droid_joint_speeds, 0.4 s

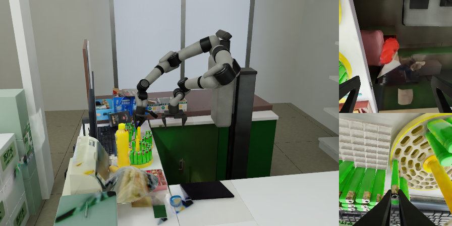R joints -67 6 -81 -58 -59 -41 -40, 499 25 97, 22 5 -97, -23 97 0, 9. L joints -53 73 -75 -141 -7 59 -58, 296 185 154, -3 1 -100, -100 -1 3, 89. Camera 501 1795 830, -10 -93 -34, -99 11 0

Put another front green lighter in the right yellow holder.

[0.04, -0.03, 0.01, 0.03, -0.04, 0.01, 0.01, 0.99, 0.00, 0.00, 0.00, 0.00, 0.00, 0.00, 0.00, 0.01]
